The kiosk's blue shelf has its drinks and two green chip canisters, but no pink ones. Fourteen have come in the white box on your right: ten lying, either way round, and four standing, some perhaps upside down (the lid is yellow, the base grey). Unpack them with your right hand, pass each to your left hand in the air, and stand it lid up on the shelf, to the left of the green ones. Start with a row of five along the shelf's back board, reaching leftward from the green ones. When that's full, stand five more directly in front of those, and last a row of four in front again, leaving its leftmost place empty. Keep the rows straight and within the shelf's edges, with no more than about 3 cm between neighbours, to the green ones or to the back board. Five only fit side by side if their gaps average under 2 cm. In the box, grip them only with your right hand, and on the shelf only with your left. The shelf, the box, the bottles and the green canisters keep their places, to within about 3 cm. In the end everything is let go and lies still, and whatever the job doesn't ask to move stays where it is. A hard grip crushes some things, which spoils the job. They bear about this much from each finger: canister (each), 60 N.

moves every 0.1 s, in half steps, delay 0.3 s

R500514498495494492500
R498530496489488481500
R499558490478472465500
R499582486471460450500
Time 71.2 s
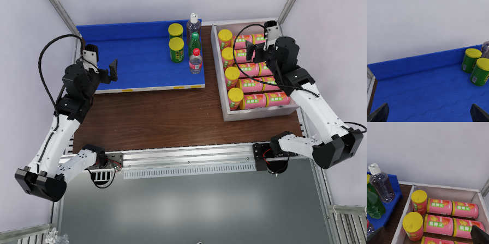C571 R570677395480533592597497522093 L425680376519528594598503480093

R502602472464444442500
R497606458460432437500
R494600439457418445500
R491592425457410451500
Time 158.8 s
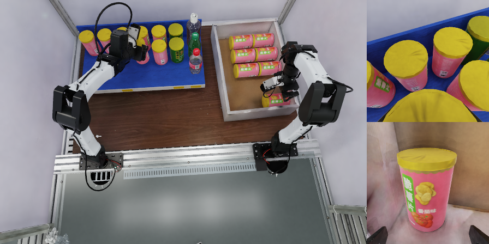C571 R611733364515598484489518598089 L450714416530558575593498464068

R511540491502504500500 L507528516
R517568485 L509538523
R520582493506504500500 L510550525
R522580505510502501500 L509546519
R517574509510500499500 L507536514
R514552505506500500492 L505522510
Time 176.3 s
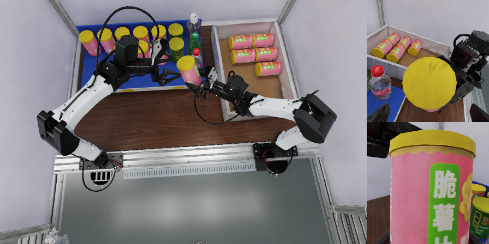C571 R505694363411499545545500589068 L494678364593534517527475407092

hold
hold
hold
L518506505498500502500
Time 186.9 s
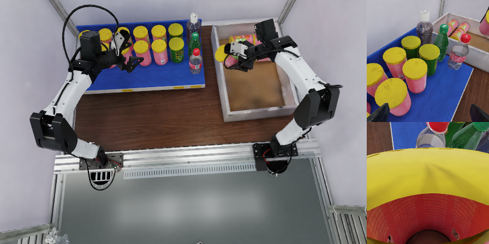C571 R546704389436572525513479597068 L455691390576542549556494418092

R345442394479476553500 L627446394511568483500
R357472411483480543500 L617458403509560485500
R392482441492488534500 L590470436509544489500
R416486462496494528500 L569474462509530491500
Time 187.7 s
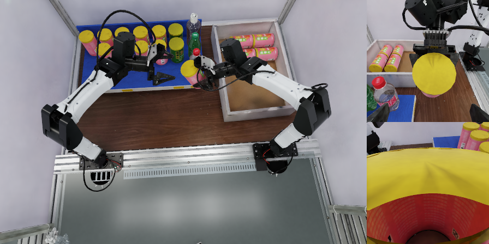C571 R508700364412548500501502600068 L491682365596529503504497400092

R485462489505498512500 L501478492504506496500
R485464489505496510500 L501478492502506496500
R487468489505496510500 L501480492502506496500
R493472491505498508500 L499488492500506498500
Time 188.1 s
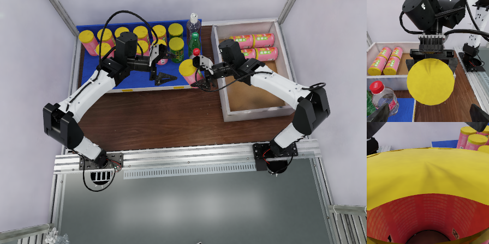C571 R506699365411546501502502600068 L493682365596528503503498400092

R496476494504498506500 L498498494
R500480496 L498504496
R502484496 L496506498
R502488496 L498506500
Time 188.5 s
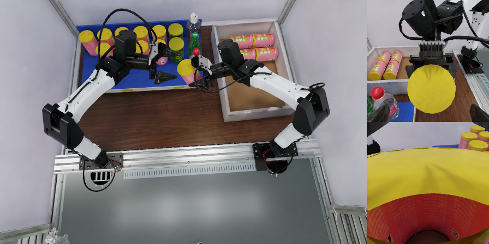C571 R504697364410543501501500600068 L493678364597526501501500400092

R502492496 L498506502
R500494496 L498504502
L498502504
hold
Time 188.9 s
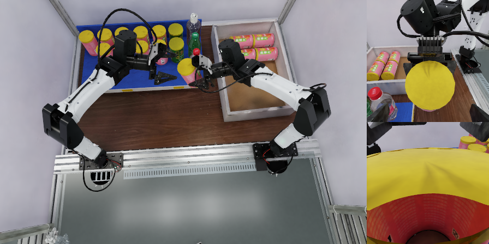C571 R505695364409542501501499600068 L493679364597526499500499400092

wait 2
L522506501
L544514497502498504500
L568520498
L586522498502496506500
L580518503504494502500
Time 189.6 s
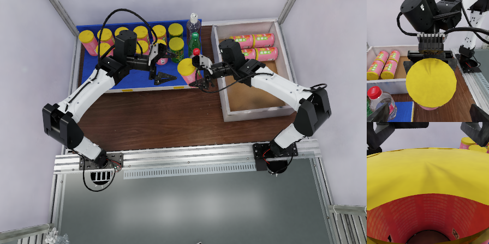C571 R505695364409541501501500600068 L493679364596527499499499400092

L569512513502492500500
L543502515504490498494
L525492516504490496494
L511486511504490496489
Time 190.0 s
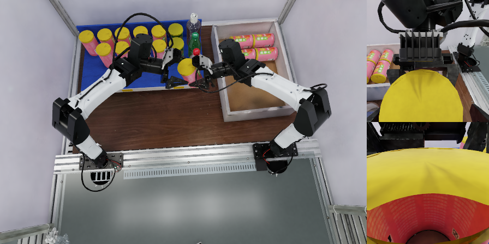C571 R505695364409542501501500600068 L505684361595530495496498400092

L507484509504492496493
L508486507502494496489
L508484505502494496493
L508486505502496496482
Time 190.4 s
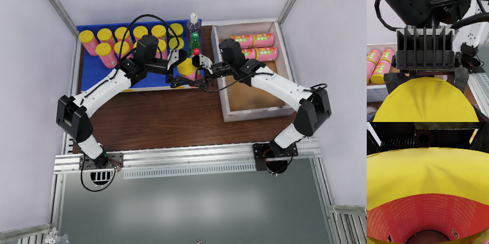C571 R505695364409541501501500600068 L508686362595531497497498400085

L506488502502496498486
R500502502500500500523 L502492500502498498490
R500502502500500500523 L502492500502498498493
R500502502500500500518 L502492500502500498493
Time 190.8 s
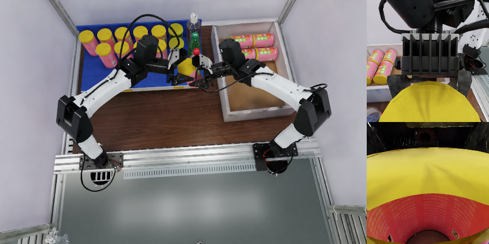C571 R505695364409541501501500600068 L509685363595530499500499400069

R500504502 L500492500502500498493
R516498503 L476488502
R530490506502502500500 L455484507
R559484524504506496500 L416478533500490502490
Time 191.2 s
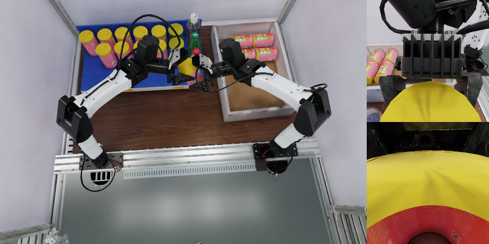C571 R505694364409541501500500600089 L509685363595530501501499400068

R584478540509508493500 L382472552500480504490
R600490569513514485500 L351474576497470508490
R601502585516514477500 L342480584497464510490
R596524590516514471500 L340492582493462512490
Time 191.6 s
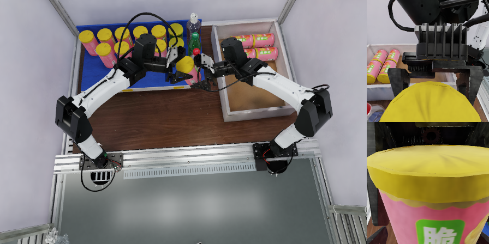C571 R508692365409541501501498600089 L505683366595530504505499400068

R594544594514514465500 L342496580491460513490
R594572596509514460494 L337496572491458513490
R598586597507514456494 L331494567493454516490
R604586591505512454495 L326496555491452515490
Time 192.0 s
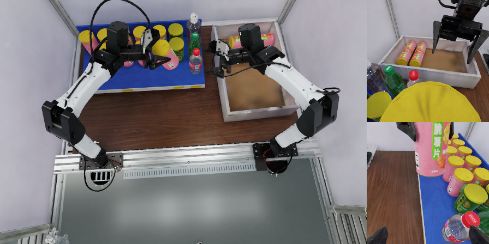C571 R521686378411544514509486599089 L482679383591533525527499404068

R611580587507510454500 L323498547491452515490
R615578580505508454500 L317502536489450515490
R619582574503506454500 L316506528489450515490
R622588564499504454500 L315512516487450515490
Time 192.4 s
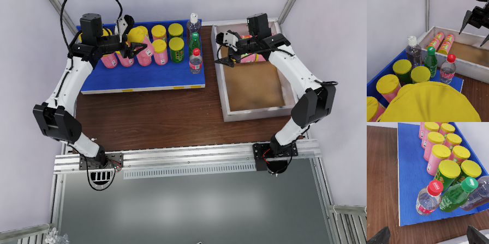C571 R533693393420556524512477597084 L457678396580538545550497414068

R626590558495502454500 L315514508487450515490
R629592550493500453500 L316520498485450513490
R631592545491498455500 L316526490485448513490
R632596535487496455500 L323546486485450511490
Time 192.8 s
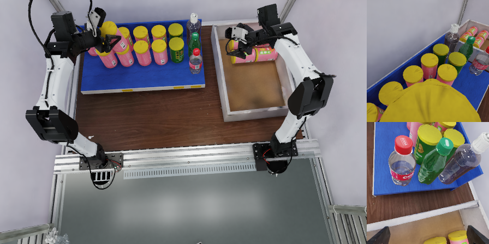C571 R546698405430565530512469594084 L432678403565544562570497428068

R633600527485494457500 L330564487485450511490
R631606519483492459500 L364608501485458509490
R627610512479490461500 L395648517486464507490
R610612507478490465500 L440660534490478505490
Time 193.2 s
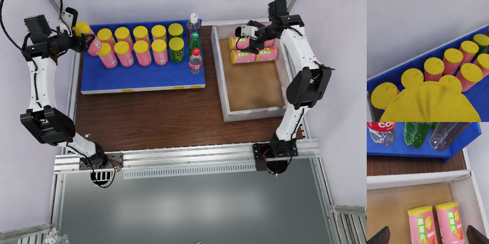C571 R565708416445577532506465594084 L401681405541551576589497454068

R592612506480490469500 L469656548494486504490
R560600496481492477500 L483624547498492502490
R539582492483494483500 L496592538
R525558490487498489500 L503550522
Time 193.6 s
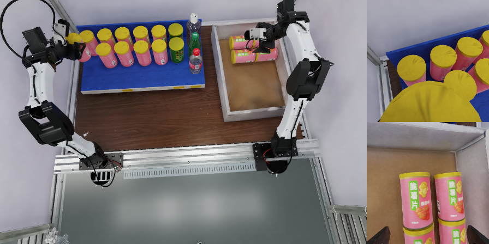C571 R581720422457586528498468595084 L386699407526557578595498470068

R521542489488500493500 L501526510
R519534489488502493500 L500522500
R519532487488502495500 L500528494
R519532487488502495500 L503534492494500498490
